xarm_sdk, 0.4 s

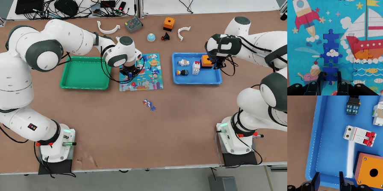R 370 -449 152, 0 0 -100, 99 14 0, 36. L 392 88 29, 0 1 -100, 2 -100 -1, 26. Camera -233 9 1076, 41 0 -91, -4 -100 -1
right.set_servo_cartesian([370.4, -448.8, 151.8, 180.0, -0.2, 98.0])
right.set_gripper_position(341)
left.set_servo_cartesian([392.4, 88.0, 29.0, -179.7, 0.3, 1.1])
left.set_gripper_position(245)

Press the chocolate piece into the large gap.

right.set_servo_cartesian([370.4, -449.0, 151.8, 180.0, -0.2, 98.1])
right.set_gripper_position(344)
left.set_servo_cartesian([393.5, 87.8, 20.1, -179.7, 0.2, 2.1])
left.set_gripper_position(145)
